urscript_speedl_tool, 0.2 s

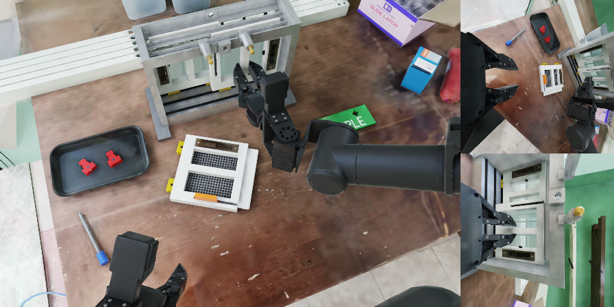R 39 669 558, -31 18 93, 95 0 32, 21. L -112 649 106, 15 82 55, 96 0 -26, 43. Camera 783, 0 89 45, 100 0 0

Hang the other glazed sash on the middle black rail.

speedl(in_tool([-0.002, -0.001, 0.000, 0.00, 0.00, 0.00]), a=5) # right
rq_move(208) # right
speedl(in_tool([0.000, 0.000, 0.000, 0.00, 0.00, 0.00]), a=5) # left
rq_move(150) # left
